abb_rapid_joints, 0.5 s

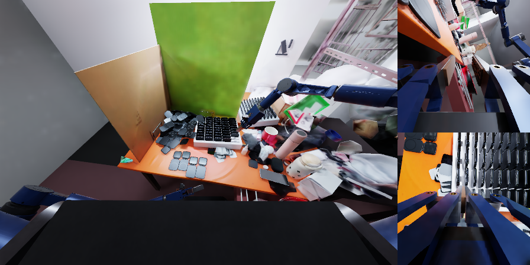R joints -8 37 -70 128 63 -67, 537 -260 158, 0 43 -90, 100 -8 -4, 0. L joints 74 74 -79 -48 -52 -48, 217 -9 31, 30 -95 6, -32 -4 95, 30. Torso joints 18. Base. Camera 21 -1 682, 68 1 -73, 1 -100 0
T_ROB_R: MoveAbsJ [-8.3,36.6,-69.7,128.1,63.4,-66.6], vmax, fine, tool0;
T_ROB_R: g_MoveTo 0.0;
T_ROB_L: MoveAbsJ [74.2,74.3,-78.6,-47.7,-51.9,-48.1], vmax, fine, tool0;
T_ROB_L: g_MoveTo 29.6;
Set_torso [18.3];
Set_base [0.0,0.0,0.0];

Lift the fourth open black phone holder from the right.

T_ROB_L: MoveAbsJ [76.9,73.4,-78.7,-48.7,-51.1,-63.5], vmax, fine, tool0;
T_ROB_L: g_MoveTo 30.4;
